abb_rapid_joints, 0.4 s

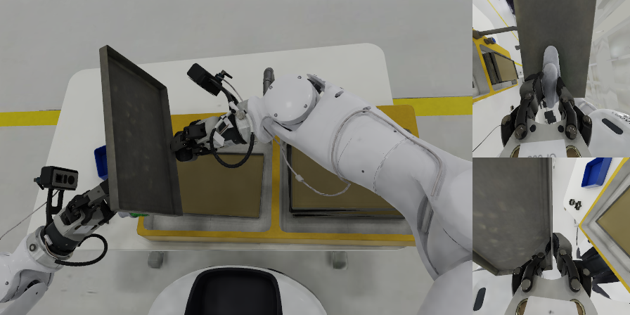R joints -23 -55 -3 -71 53 -18 49, 439 19 296, -8 95 -32, 23 -29 -93, 3. L joints 108 -50 -66 -109 -26 -32 -21, 347 92 345, 59 -77 23, -23 12 97, 23. Camera 145 -211 867, 42 17 -89, 4 -98 -17
T_ROB_R: MoveAbsJ [-23.5,-55.4,-3.1,-70.8,53.3,-18.0,49.3], vmax, fine, tool0;
T_ROB_R: g_MoveTo 2.7;
T_ROB_L: MoveAbsJ [108.1,-49.6,-66.5,-109.3,-26.0,-31.5,-20.6], vmax, fine, tool0;
T_ROB_L: g_MoveTo 22.6;

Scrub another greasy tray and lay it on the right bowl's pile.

T_ROB_R: MoveAbsJ [-23.5,-55.4,-3.1,-70.7,53.3,-18.0,49.2], vmax, fine, tool0;
T_ROB_R: g_MoveTo 0.0;
T_ROB_L: MoveAbsJ [99.5,-51.1,-66.3,-104.3,-30.6,-27.7,-24.5], vmax, fine, tool0;
T_ROB_L: g_MoveTo 0.0;
